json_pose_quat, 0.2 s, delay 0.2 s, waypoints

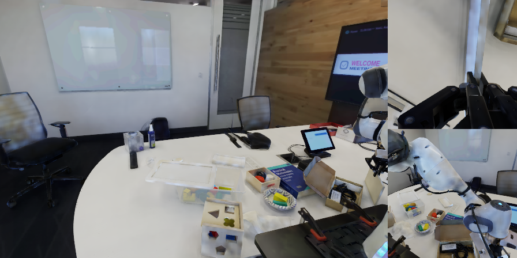R 373 -586 110, 2 -7 -100, 74 67 -3, 7. Camera -164 604 670, 90 -28 -35, -29 -96 2
{"arm": {"position": [0.373, -0.586, 0.110], "rotation": [0.023, 0.405, 0.913, -0.029], "gripper": 0.007}}

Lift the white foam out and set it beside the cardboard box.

{"arm": {"position": [0.371, -0.584, 0.108], "rotation": [0.022, 0.402, 0.915, -0.023], "gripper": 0.002}}
